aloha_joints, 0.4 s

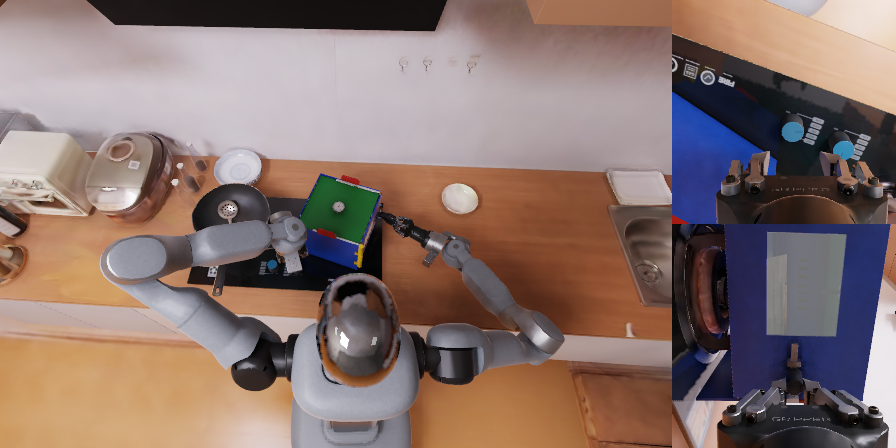R joints -47 33 -12 93 -43 30 18, 537 -135 125, 57 82 1, -1 0 100, 17. L joints 98 49 -66 -130 -14 -4 60, 352 181 166, 20 5 -98, -26 97 0, 54. Camera -138 24 1257, 49 1 -87, -2 -100 -2
[1.717, 0.859, -1.148, -2.272, -0.237, -0.071, 1.047, 0.53, -0.826, 0.568, -0.210, 1.629, -0.753, 0.526, 0.311, 0.17]

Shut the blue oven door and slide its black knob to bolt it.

[1.717, 0.859, -1.148, -2.272, -0.237, -0.071, 1.047, 0.53, -0.801, 0.589, -0.213, 1.601, -0.753, 0.541, 0.297, 0.00]
